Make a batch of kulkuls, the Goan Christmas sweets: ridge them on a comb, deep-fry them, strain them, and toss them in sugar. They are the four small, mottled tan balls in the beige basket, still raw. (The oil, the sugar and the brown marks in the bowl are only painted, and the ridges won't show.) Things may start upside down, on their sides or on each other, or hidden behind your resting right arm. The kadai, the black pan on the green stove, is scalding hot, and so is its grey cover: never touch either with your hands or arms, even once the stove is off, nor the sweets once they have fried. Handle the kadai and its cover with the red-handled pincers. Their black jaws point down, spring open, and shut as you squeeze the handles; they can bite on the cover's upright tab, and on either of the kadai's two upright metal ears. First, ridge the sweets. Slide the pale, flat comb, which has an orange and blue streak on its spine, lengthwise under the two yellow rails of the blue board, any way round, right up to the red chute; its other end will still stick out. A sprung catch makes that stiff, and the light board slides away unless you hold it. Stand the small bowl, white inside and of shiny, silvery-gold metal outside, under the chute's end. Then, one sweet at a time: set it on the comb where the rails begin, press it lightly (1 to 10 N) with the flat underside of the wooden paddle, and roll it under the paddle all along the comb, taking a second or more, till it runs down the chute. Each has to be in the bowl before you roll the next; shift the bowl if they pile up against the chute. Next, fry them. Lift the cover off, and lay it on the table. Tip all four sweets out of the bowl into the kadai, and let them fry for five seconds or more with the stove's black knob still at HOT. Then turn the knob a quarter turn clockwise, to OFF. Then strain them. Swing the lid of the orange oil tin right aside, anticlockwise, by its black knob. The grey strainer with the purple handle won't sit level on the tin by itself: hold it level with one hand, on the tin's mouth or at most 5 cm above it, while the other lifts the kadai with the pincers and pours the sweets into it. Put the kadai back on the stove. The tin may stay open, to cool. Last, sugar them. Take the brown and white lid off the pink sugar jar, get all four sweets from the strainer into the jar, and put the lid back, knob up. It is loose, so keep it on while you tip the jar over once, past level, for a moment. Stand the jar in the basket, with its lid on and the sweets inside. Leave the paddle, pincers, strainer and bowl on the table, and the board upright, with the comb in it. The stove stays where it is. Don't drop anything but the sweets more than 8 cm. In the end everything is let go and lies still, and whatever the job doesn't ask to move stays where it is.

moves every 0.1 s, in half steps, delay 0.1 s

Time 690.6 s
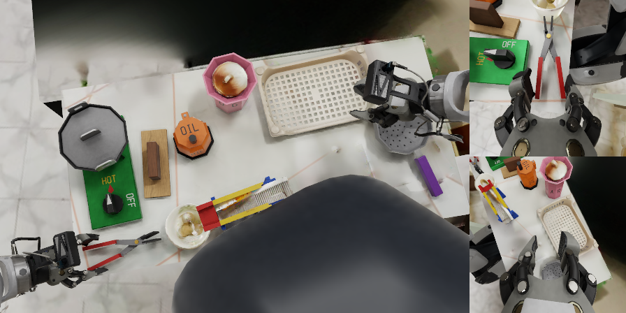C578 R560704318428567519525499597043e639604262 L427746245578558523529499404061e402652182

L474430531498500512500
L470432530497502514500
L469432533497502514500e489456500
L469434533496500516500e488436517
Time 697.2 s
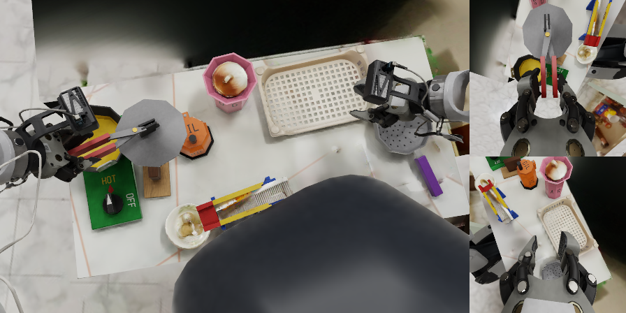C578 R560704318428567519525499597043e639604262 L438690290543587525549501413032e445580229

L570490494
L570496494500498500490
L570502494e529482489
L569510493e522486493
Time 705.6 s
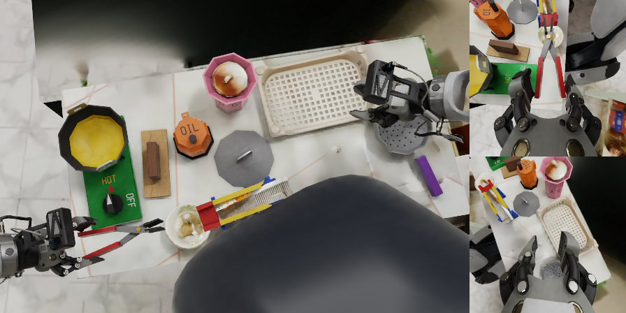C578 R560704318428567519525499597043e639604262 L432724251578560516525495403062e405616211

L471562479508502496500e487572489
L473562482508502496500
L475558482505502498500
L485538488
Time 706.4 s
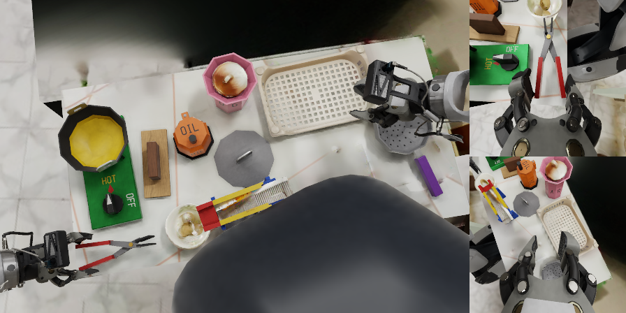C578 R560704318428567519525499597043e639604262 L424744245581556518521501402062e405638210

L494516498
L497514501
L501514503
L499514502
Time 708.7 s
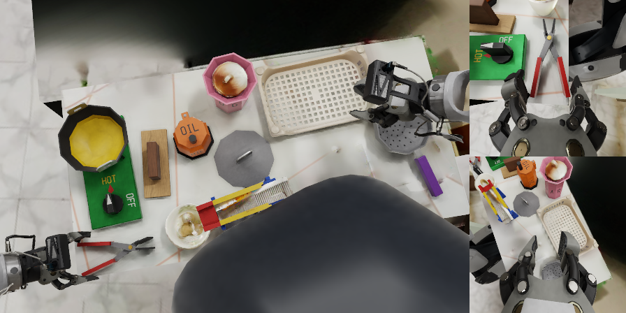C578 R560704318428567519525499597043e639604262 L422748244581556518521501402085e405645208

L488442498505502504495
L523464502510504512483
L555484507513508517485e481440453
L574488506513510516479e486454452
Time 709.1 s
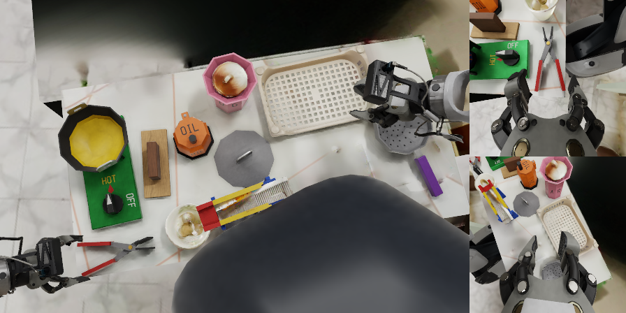C578 R560704318428567519525499597043e639604262 L422741243576562518518507402072e401633203

L572484513518510515486
L573488510517510517485
L572490507515510516491
L573490503513510516487
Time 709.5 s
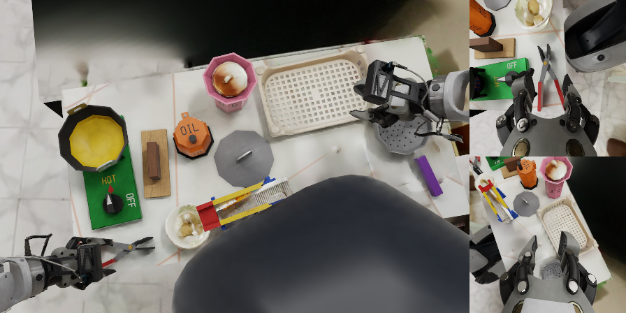C578 R560704318428567519525499597043e639604262 L436740244568570521509520402050e399625195

L571492505513510517491
L571492503515510518487e497494478
L571492503515510518491e498500482
L574490506515510516490
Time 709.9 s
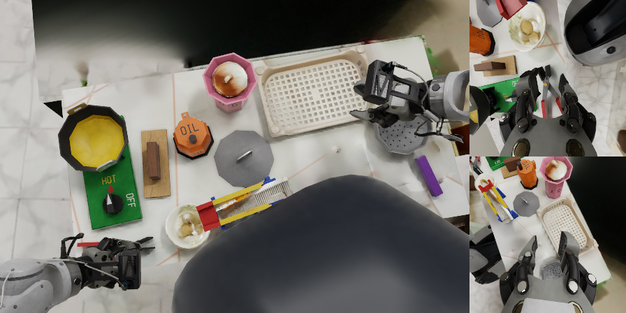C578 R560704318428567519525499597043e639604262 L449740245558578523499529404035e399622192

L573492505513510516494
L548494503508506507500
L543496499506506507500
L540498500507508511500
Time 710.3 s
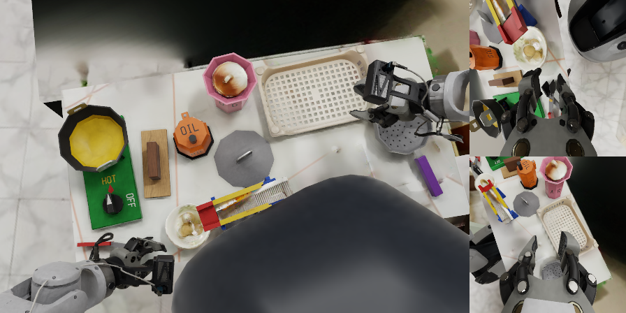C578 R560704318428567519525499597043e639604262 L460739246551582528491537407028e399622193

L549496499507508509500
L533498502506506507500
L529498498503506503500
L523498500503504503500e500510506
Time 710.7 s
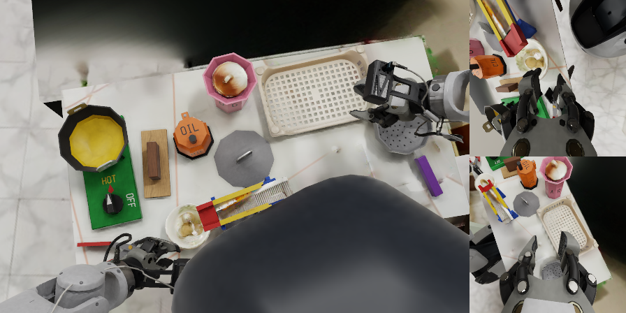C578 R560704318428567519525499597043e639604262 L466739246546584530485540410028e400623196

L526498499503504503500e501512504
L522498499503502503500
L520498499503502503500
L520498499503504503500
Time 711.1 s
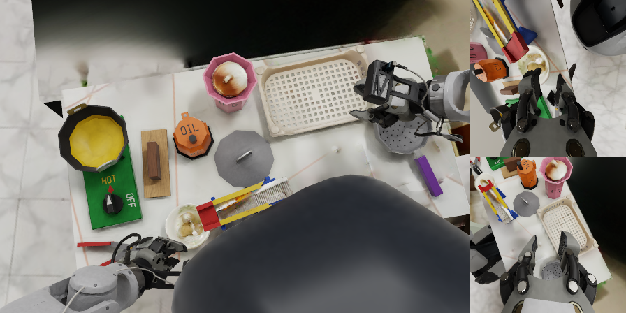C578 R560704318428567519525499597043e639604262 L469739246543585531483542411028e400624198

L520498499
L517498500
L511500500
L506500500
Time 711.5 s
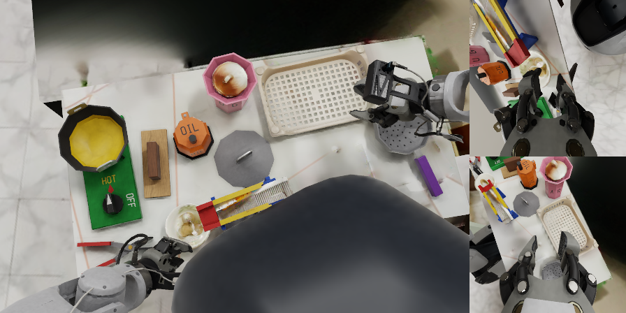C578 R560704318428567519525499597043e639604262 L472739246542585531481542411028e400625199

L504500501
L504500501
L504500499
L504500499
L504498499
L504498499
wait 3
L504518508
L505536517
L505544517
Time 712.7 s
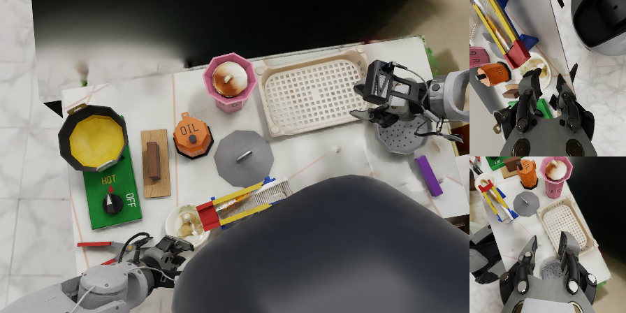C578 R560704318428567519525499597043e639604262 L472741247543585532481543412028e401627202

L505544515
L504526508500502500473
L502510501500502500473
L501502498500500500486
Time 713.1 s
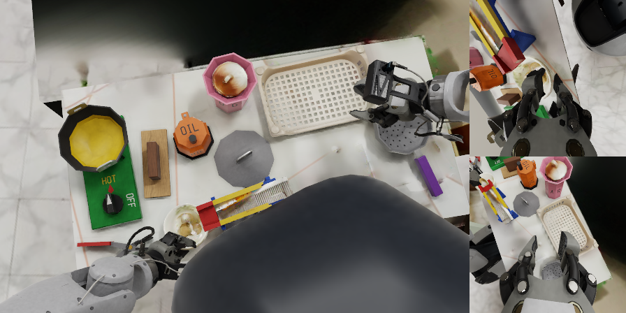C578 R560704318428567519525499597043e639604262 L473747250543585531480543412015e403631207

L501502498499500502488
L501502498499500502488
L501502498500500500488
L488500493
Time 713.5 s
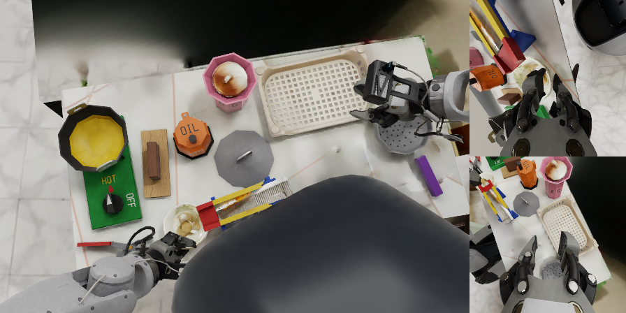C578 R560704318428567519525499597043e639604262 L473747250542585532480543412014e402631207

L474496489
L464486487
L465478490
L478458503500494500490e487476448
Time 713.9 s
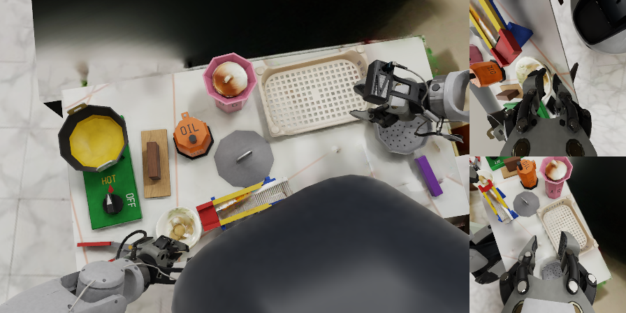C578 R560704318428567519525499597043e639604262 L469745248543585531480542412012e401628202

L488440517500488500490e488476445
L497446544503476497490
L497464561503466497490
L498474563501462498490
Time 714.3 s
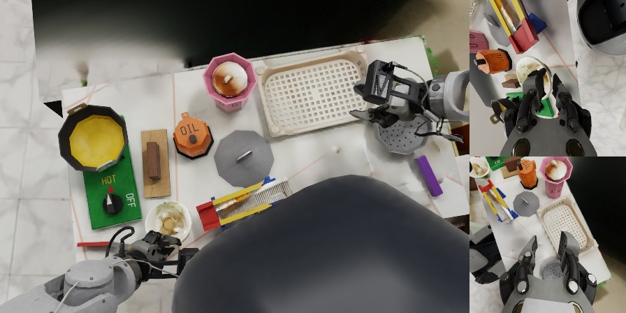C578 R560704318428567519525499597043e639604262 L466736253538585536492542410012e399625195

L503478561501464498490
L505476563501464496490
L505476563501464496490
L501476566501464498490
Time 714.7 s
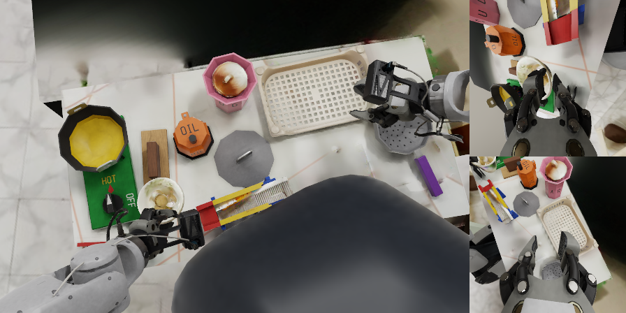C578 R560704318428567519525499597043e639604262 L465732265528585546519542411012e400627199

L501476568501464498490e509522529
L498476570503464499490e509524529
L501476568501464496490
L501476568501466496490
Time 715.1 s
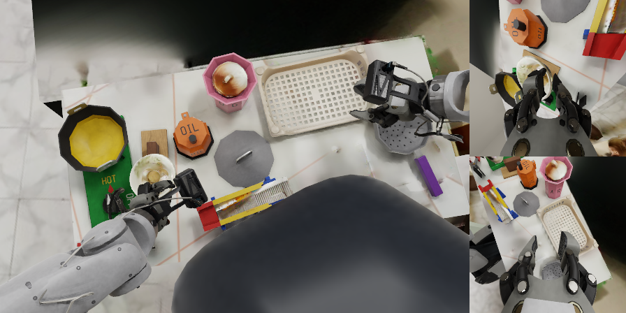C578 R560704318428567519525499597043e639604262 L464727279515584552544541420012e402630206

L498474570503464497490
L498476570501464498490
L500476570501466498490
L499476572501466496490e527522544
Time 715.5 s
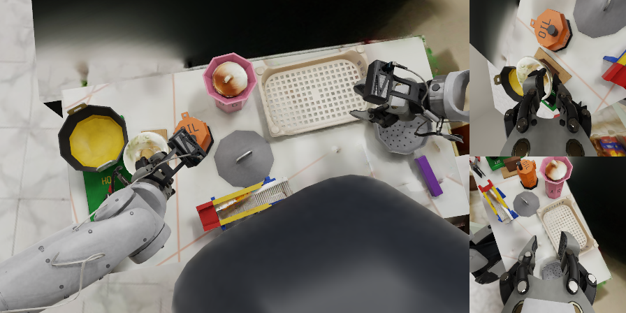C578 R560704318428567519525499597043e639604262 L463722292501584554564540435012e407632216

L498478570501464496490e529526543
L498480570501464496490
L500480570501466498490
L495482573501464498490
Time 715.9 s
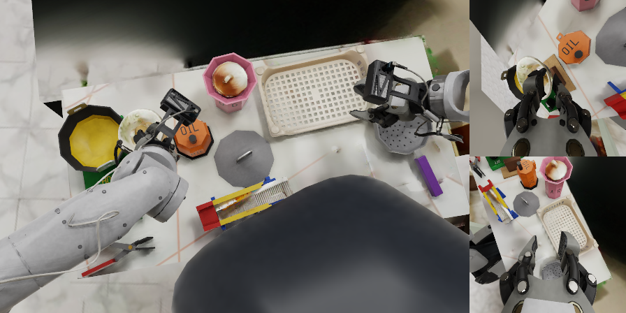C578 R560704318428567519525499597043e639604262 L462718306489585552580539454012e413636225

L495484571501466498490
L499490542501480498490
L500490536503484499490
L494494538501478498490
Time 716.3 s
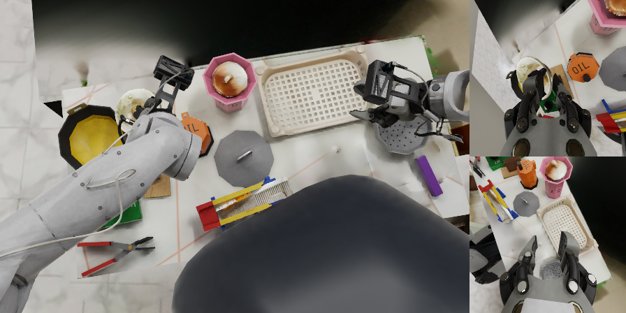C578 R560704318428567519525499597043e639604262 L461716317479585549588538471011e420637233

L498490542501480498490e533516525
L500494530500488500490e522516516
L500496523501490498490
L499498521501490498490
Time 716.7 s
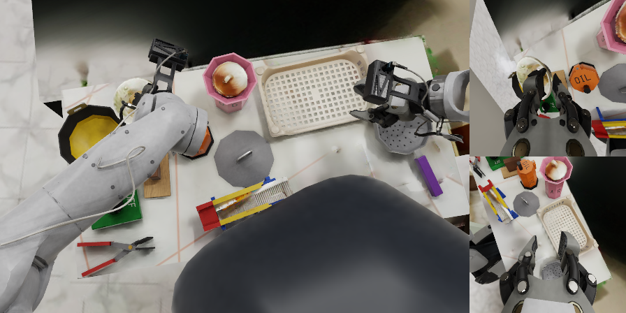C578 R560704318428567519525499597043e639604262 L460715323474585546591538482011e426639238

L499496521500490500490
L500498517500492500490
L500496517503492499490
L497496514503492499490
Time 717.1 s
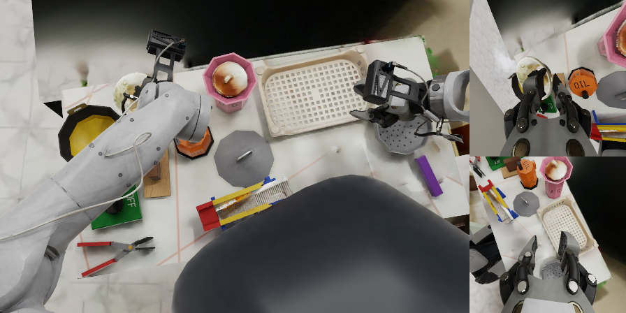C578 R560704318428567519525499597043e639604262 L460714327472585545592537488011e429640240

L499498515500492500490
L500498513
L502498507
hold
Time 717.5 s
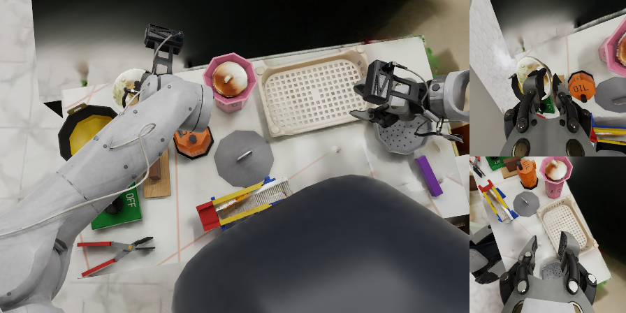C578 R560704318428567519525499597043e639604262 L459714329470585544592537492011e431640241

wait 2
L492502497507500486490
L486508493517502472490
L470510483518500468490
L472506477518500468490
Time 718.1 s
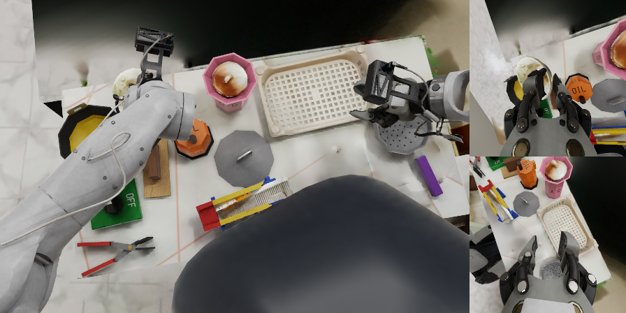C578 R560704318428567519525499597043e639604262 L458714329481584551596526493012e424643235

L474496478522500468490
L470494476524498468490
L469492474524498470490
L471490475524500470490
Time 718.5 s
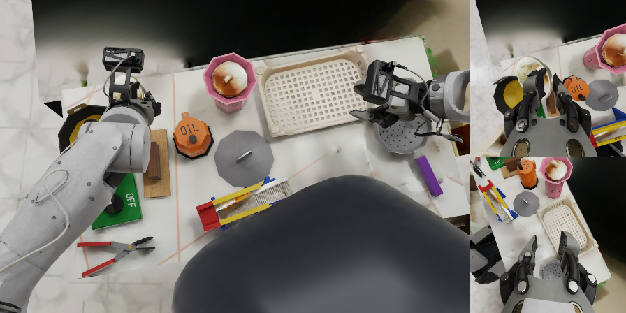C578 R560704318428567519525499597043e639604262 L453713325500576565600504495012e412651218

L471492475524500470490e474538408
L469494474524498470490e481536412
L469496474524496468490
L467496473524498470490
